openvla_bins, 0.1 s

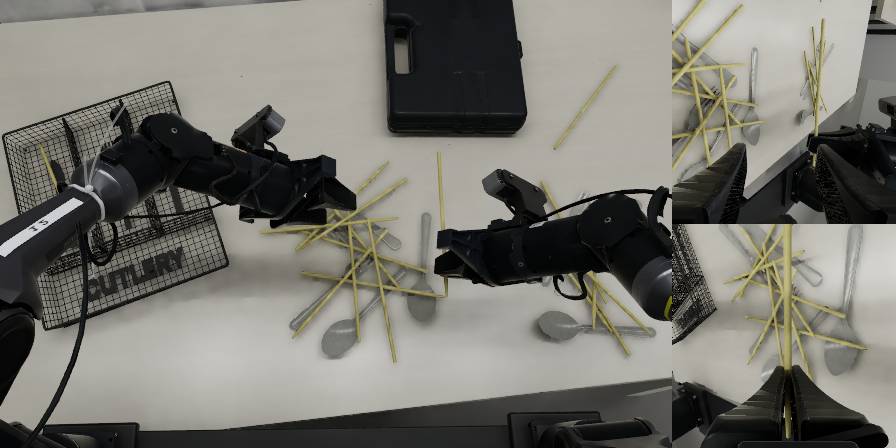R 137 51 748, -61 18 77, 78 30 54, 4. L -5 -21 730, 77 23 59, 64 -30 -71, 48. Camera 849, 2 -37 -93

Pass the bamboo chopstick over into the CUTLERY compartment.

117 126 128 131 121 130 0 130 127 130 128 128 128 123
